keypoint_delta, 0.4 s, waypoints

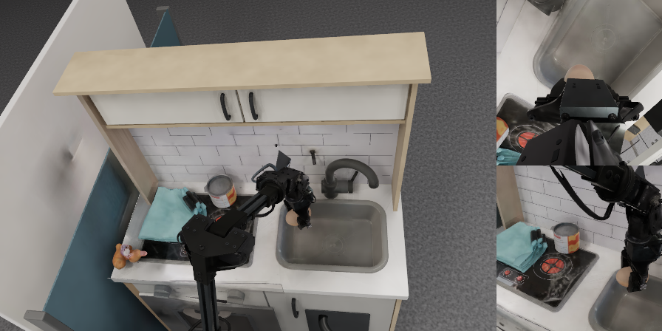R -40 864 524, 2 100 3, 48 2 -88, 31. Camera 984, -14 78 61, 99 17 0

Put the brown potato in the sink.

R541533503502502474491500517
